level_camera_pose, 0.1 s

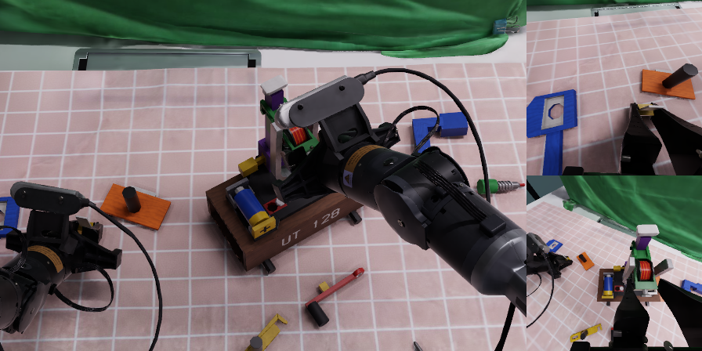R 49 659 409, -37 69 62, 86 0 52, 46. L -242 842 395, 14 71 69, 98 0 -20, 21. Camera 861, 0 87 49, 100 0 0
R512665352463569562586500552046 L440710349514571569598500480021

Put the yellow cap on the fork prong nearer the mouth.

R515661348463569562586500552046 L439704350512571570598501481000
